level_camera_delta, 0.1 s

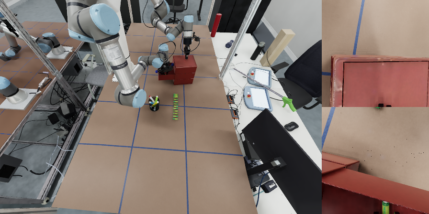R 43 909 1030, 8 99 12, -94 11 -32, 26. L 236 777 1108, 4 90 -43, 9 -43 -90, 8. Camera 1009, 0 82 58, 100 0 0

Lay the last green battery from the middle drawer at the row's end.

R501505499500500499487 L500500500500500500499
